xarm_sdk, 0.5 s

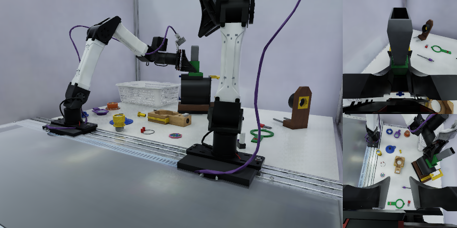R 273 -115 367, 0 88 -48, 99 6 12, 60. L 502 32 219, 46 -88 -9, -89 -46 -1, 32. Camera -598 -497 284, 83 50 -23, 51 -86 0
right.set_servo_cartesian([273.2, -115.5, 367.0, 166.3, -60.4, 105.6])
right.set_gripper_position(589)
left.set_servo_cartesian([502.3, 31.9, 218.7, -172.0, -84.6, -70.7])
left.set_gripper_position(314)

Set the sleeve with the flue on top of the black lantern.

right.set_servo_cartesian([273.2, -115.4, 367.1, 166.2, -60.4, 105.8])
right.set_gripper_position(595)
left.set_servo_cartesian([505.5, 26.3, 220.7, -176.9, -84.3, -66.1])
left.set_gripper_position(0)
